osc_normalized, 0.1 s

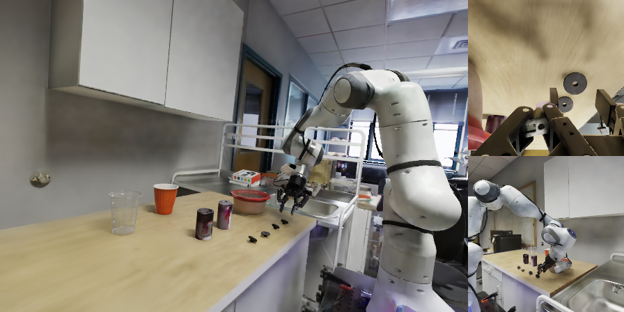R 389 -179 199, 0 66 -75, -100 0 0, 46. Camera 85 741 464, 54 -84 -6, -83 -54 9

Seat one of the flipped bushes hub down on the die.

[0.000, 0.000, 0.000, 0.000, 0.000, 0.000, -0.03]
